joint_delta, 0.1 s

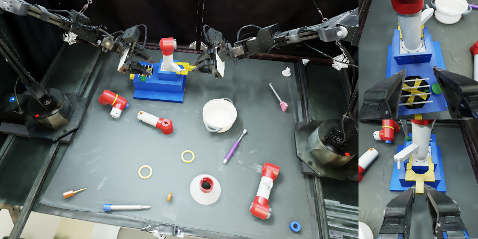R joints -42 17 26 98 38 -126, 226 -6 109, -5 87 -49, 100 7 2, 13. L joints 57 -1 50 93 -43 -53, 212 159 100, 1 -82 -57, -100 -1 1, 48. Camera -426 -59 777, 53 9 -84, 15 -99 -2

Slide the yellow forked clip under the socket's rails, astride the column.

R500500500500500500487 L482531477474519517501
